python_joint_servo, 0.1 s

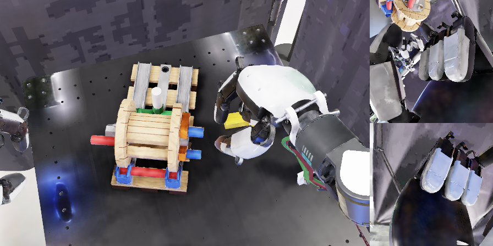R joints -22 -60 38 -92 -58 68, 445 -63 140, 24 78 -58, -96 25 -7, 21, tips 33 93 70, 33 47 75, 25 75 6, 39 75 -6, 52 74 -22. L joints 36 -36 62 31 -33 17, 455 212 182, 1 -64 -76, 91 -32 28, 27, tips 23 -95 69, 22 -41 71, 23 -72 9, 39 -70 -3, 56 -67 -12. Camera 171 74 698, 47 -14 -87, -29 -96 0
right.servo_j([-0.381, -1.052, 0.671, -1.614, -1.004, 1.181])
right.gripper.move(0.021)
right.move_thumb(0.033, 0.093, 0.070)
right.move_index(0.033, 0.047, 0.075)
right.move_middle(0.025, 0.075, 0.006)
right.move_ring(0.039, 0.075, -0.006)
right.move_little(0.052, 0.074, -0.022)
left.servo_j([0.622, -0.625, 1.081, 0.534, -0.573, 0.289])
left.gripper.move(0.027)
left.move_thumb(0.023, -0.095, 0.069)
left.move_index(0.022, -0.041, 0.071)
left.move_middle(0.023, -0.072, 0.009)
left.move_ring(0.039, -0.070, -0.003)
left.move_little(0.056, -0.067, -0.012)

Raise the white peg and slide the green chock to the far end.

right.servo_j([-0.188, -1.071, 0.735, -1.364, -0.964, 0.823])
right.gripper.move(0.030)
right.move_thumb(0.033, 0.095, 0.071)
right.move_index(0.033, 0.046, 0.076)
left.gripper.move(0.032)
left.move_thumb(0.023, -0.094, 0.069)
left.move_index(0.022, -0.042, 0.071)
